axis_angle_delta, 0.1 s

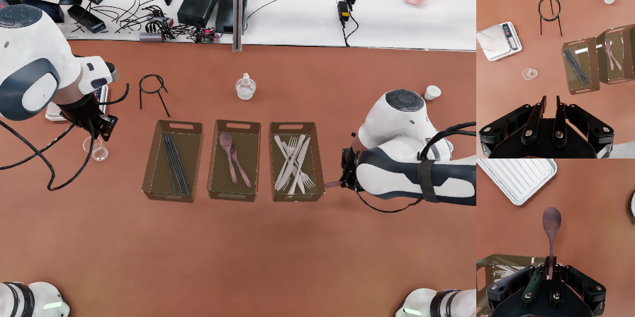R 344 -313 129, -7 1 -100, -99 -12 7, 12. L 403 345 264, 0 0 -100, -24 -97 0, 27. Camera -5 5 961, 45 -1 -89, 1 -100 2

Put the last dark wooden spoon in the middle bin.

right position: 1.2 4.5 -0.4; rotation: 0.08 0.03 1.00 11.1; gripper: 0.0
left position: 0.0 0.0 0.0; gripper: 2.7
